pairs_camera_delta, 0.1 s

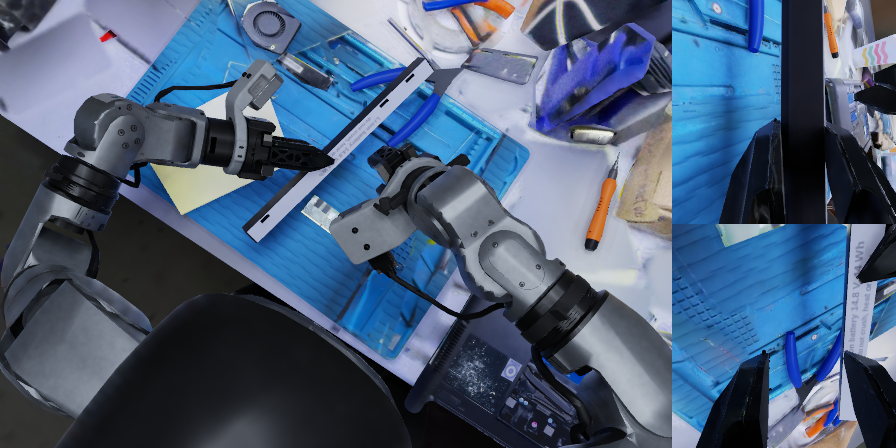R 56 -52 664, -24 -24 94, -56 -76 -33, 41. L -17 -73 699, 91 9 41, 37 29 -88, 22. Camera 752, 0 -16 -99

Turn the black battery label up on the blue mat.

R: position x=+2 y=-6 z=-3 rotation rx=+1.5 ry=+0.6 rz=-0.5 grip=-1 | L: position x=+21 y=+11 z=-5 rotation rx=-1.6 ry=+3.5 rz=+2.6 grip=-22
